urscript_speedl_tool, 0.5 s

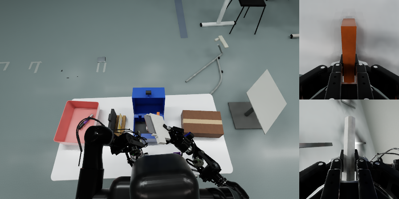R 64 831 299, -73 -48 48, -64 72 -27, 19. L -78 1133 175, 5 98 -17, 96 0 29, 19. Camera 1157, -1 87 49, 100 1 0

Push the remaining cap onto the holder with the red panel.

speedl(in_tool([-0.008, 0.012, -0.015, -0.10, -0.01, -0.09]), a=5) # right
rq_move(255) # right
speedl(in_tool([-0.016, -0.001, -0.096, -0.01, 0.00, -0.01]), a=5) # left
rq_move(255) # left
